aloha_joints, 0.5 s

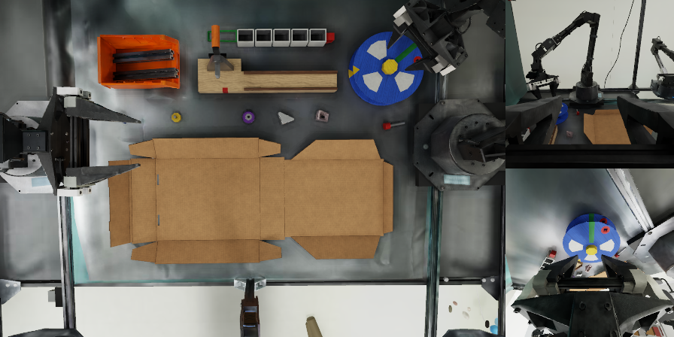R joints -67 -10 45 22 63 61, 186 -316 91, -22 26 -94, -77 -64 0, 54. L joints 0 -55 64 -1 -9 1, -4 177 328, -2 -100 1, -100 2 0, 54. Camera -22 5 864, -3 -1 -100, 0 -100 1
[-0.004, -0.965, 1.110, -0.011, -0.157, 0.010, 1.00, -1.174, -0.181, 0.793, 0.383, 1.095, 1.068, 1.00]

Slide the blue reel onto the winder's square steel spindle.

[-0.004, -0.965, 1.110, -0.011, -0.157, 0.010, 1.00, -1.139, -0.138, 0.844, 0.408, 1.008, 1.048, 1.00]
